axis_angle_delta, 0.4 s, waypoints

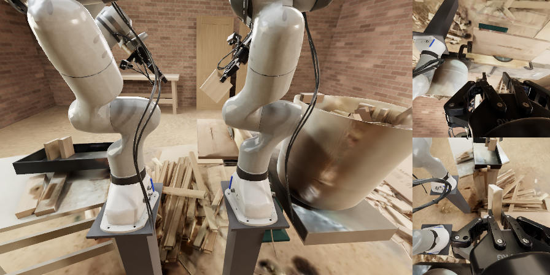R 356 -152 401, -7 64 -77, 100 1 -7, 18. L 371 127 390, 3 -66 -75, 99 12 -6, 40. Camera -531 2 533, 89 -8 -45, -8 -100 3

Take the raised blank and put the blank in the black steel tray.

right position: 1.1 9.3 -3.4; rotation: 0.77 -0.60 -0.21 5.8; gripper: 0.0
left position: -0.5 -6.6 1.5; rotation: -0.43 -0.41 -0.80 8.6; gripper: 4.1
